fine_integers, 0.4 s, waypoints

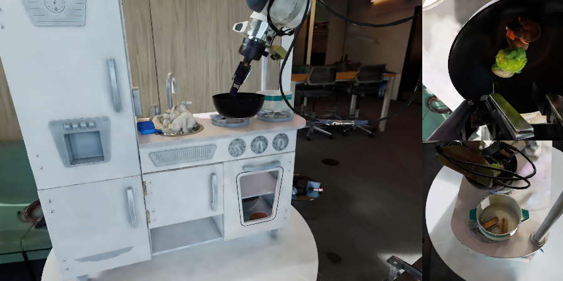R 689 82 556, 22 34 -92, -82 57 2, 44. Camera 1 543 669, 83 -45 -32, -48 -87 -3
68950,8244,55579,-12836,24529,2910,4420

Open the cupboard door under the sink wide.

60510,12700,57200,-6216,26752,1504,4370
